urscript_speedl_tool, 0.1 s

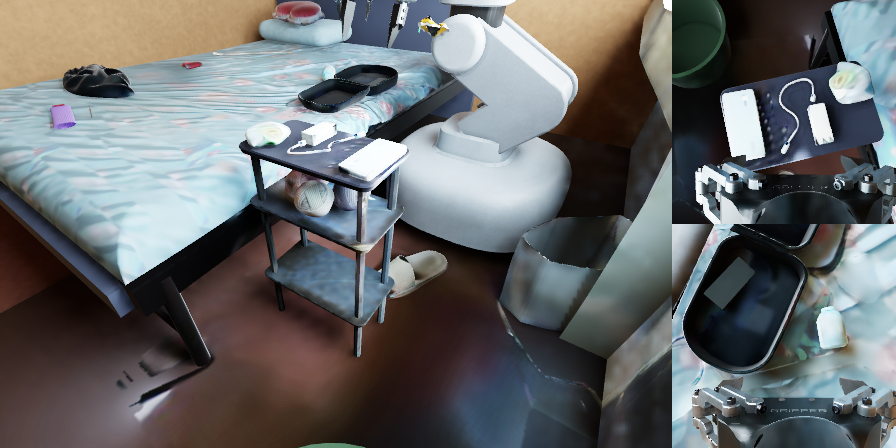R 65 196 1578, -4 98 -17, -97 0 22, 103. L 46 113 635, -21 96 -18, -66 0 75, 103. Camera 407, -1 61 79, 100 2 0

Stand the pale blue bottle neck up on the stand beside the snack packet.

speedl(in_tool([-0.047, -0.114, -0.192, -0.04, 0.01, 0.13]), a=5) # right
rq_move(0) # right
speedl(in_tool([0.000, 0.000, 0.000, 0.00, 0.00, 0.00]), a=5) # left
rq_move(1) # left
